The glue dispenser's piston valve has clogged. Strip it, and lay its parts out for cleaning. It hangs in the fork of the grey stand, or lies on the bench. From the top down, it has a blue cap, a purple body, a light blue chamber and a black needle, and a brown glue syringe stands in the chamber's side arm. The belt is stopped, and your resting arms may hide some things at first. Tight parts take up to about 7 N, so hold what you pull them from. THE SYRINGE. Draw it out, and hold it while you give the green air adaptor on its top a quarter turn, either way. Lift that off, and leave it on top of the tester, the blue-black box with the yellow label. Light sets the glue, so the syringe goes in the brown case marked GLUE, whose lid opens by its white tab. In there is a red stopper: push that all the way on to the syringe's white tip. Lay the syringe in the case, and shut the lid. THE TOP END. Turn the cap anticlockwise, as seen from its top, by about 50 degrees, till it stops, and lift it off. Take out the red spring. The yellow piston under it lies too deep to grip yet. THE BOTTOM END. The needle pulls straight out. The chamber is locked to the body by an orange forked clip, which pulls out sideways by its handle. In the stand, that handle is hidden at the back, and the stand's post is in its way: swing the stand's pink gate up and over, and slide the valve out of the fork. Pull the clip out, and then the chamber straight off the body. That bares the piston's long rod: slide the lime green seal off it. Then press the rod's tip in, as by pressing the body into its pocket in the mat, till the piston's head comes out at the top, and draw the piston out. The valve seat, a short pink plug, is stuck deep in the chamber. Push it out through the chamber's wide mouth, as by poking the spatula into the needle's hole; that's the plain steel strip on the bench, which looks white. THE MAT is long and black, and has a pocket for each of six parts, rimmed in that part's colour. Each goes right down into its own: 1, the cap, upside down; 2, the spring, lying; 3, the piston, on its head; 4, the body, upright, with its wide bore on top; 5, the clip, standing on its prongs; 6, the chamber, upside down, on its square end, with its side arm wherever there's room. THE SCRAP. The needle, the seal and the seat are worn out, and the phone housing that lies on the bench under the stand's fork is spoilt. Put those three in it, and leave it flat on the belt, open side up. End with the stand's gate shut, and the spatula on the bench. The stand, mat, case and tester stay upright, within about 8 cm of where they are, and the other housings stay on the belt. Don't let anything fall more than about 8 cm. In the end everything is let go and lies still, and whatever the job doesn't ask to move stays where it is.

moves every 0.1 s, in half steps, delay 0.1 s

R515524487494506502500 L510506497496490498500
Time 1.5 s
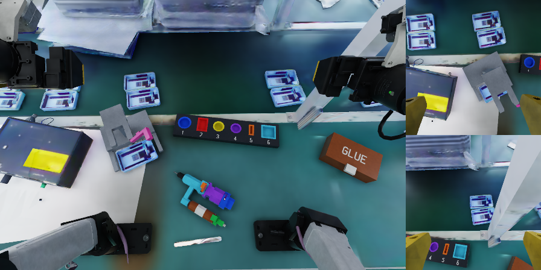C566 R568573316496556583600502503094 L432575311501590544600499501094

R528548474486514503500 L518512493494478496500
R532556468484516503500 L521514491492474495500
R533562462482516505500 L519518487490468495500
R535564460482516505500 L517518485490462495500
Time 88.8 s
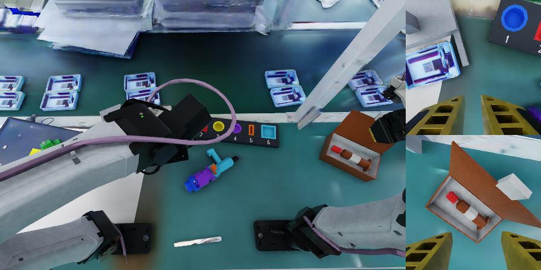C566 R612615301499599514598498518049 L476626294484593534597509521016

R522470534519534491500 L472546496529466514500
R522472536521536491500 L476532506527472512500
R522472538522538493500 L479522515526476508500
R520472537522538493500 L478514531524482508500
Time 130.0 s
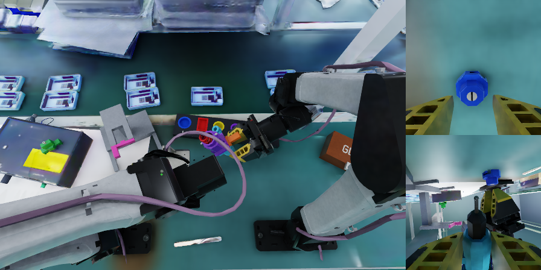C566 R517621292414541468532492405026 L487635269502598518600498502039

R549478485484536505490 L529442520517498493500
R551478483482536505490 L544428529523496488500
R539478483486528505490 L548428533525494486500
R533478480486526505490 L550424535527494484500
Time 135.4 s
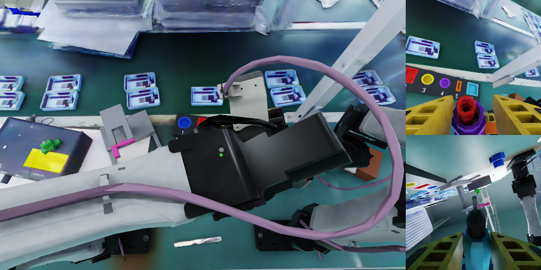C566 R537617286405532505485470406026 L528588299526556579591458499039

L496522500496502504500
L498512498
L500504500
hold
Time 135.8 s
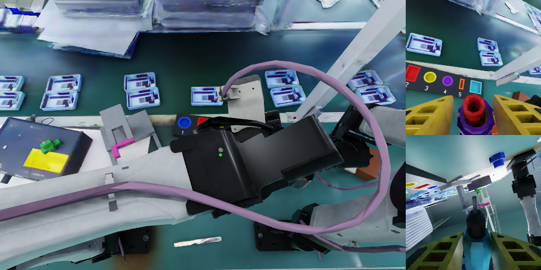C566 R537617286405532505485470406026 L527590298526558577592460499039

hold
hold
hold
L500500500500500500460
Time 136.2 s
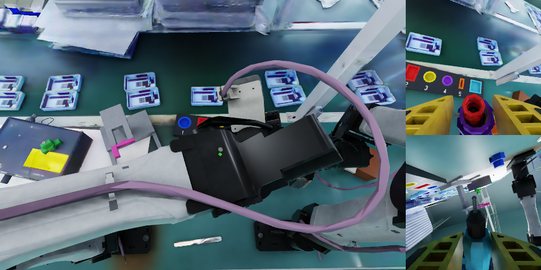C566 R537617286405532505485470406026 L527590299526558577592460499039

L500500500500500500460
L498500500500500500470
L498500500500498500470
L498500500500498500470
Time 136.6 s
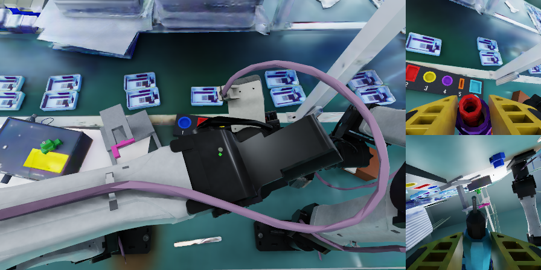C566 R537617286406532505485470406026 L527590299526558577592460499030

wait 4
L498500500500500500514
L498500500500500500508
L500500500500500500507
hold
hold
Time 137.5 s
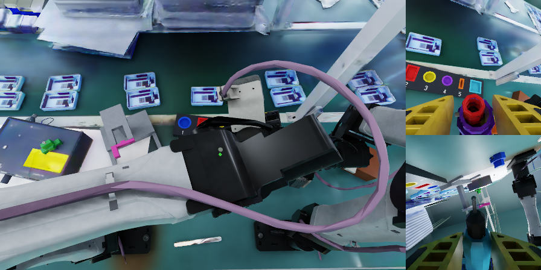C566 R537617286405532505485470406026 L527590299526558577591460499038

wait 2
L495488488
L492476477
L486464471
L482450467
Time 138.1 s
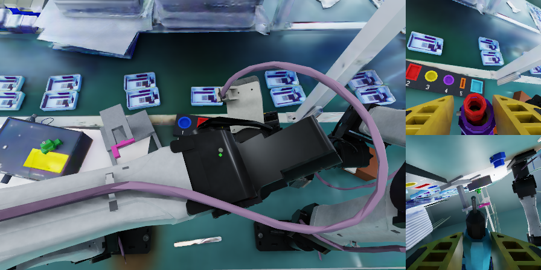C566 R537617286405532505485471406026 L526591298525559577592460500038

L484454475
L487458489
L492468497
L496472500
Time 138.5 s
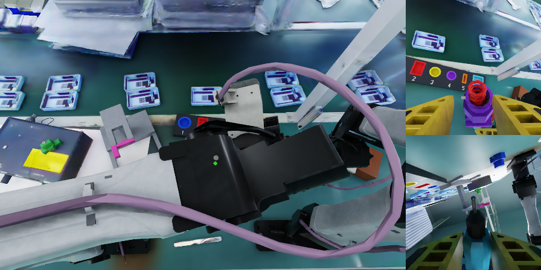C566 R537617286405532505485471406026 L525588294525560576593462500038

L498470500504500494500
L500470500504500494500
L500472500504500494500
L500478500
